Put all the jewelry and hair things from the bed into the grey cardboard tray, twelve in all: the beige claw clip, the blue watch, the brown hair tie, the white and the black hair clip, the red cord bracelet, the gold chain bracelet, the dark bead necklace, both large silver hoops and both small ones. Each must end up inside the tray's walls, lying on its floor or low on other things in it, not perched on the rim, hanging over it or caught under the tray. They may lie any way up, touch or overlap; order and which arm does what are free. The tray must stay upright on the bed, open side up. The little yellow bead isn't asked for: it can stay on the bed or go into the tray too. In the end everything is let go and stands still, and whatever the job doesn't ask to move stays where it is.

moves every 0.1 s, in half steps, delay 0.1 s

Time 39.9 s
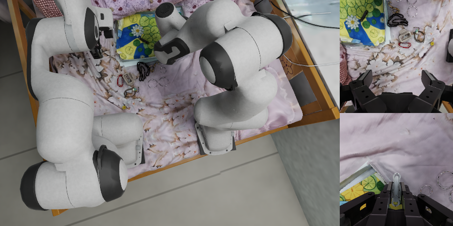C581 R506780369515599494452502413013e542633308 L429722348498600499513499401085e448636231

R507520588494494501490
R506538583494494501490
R504546575492496500490
R500538553492498500490
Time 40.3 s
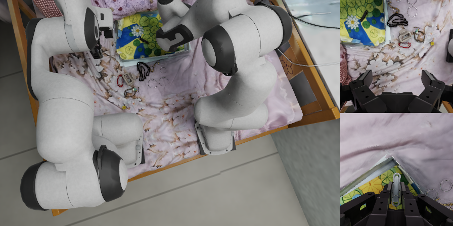C581 R508782382515599495453502412013e544637317 L429722348498600499513499401085e448636231

R496538534494498501490
R494536519
R493532511
R492526508
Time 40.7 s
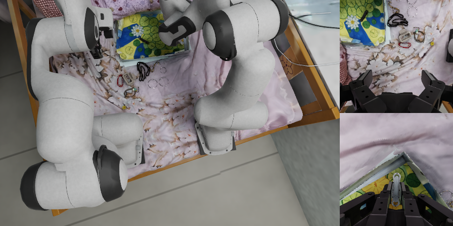C581 R509790388515599492453499412013e545643327 L429722348498600499513499401085e448636231

R490520508
R490516510
R490512510
R490510510
